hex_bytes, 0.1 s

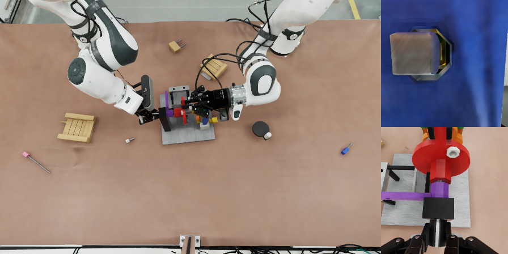R -163 755 334, 42 91 5, 14 -1 -99, 27. L -37 693 346, -99 5 -14, 14 -1 -99, 17. Camera 932, -2 94 34, 100 2 0

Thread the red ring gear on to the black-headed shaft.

800800800800800800FFE8028027EA80080D803FFF
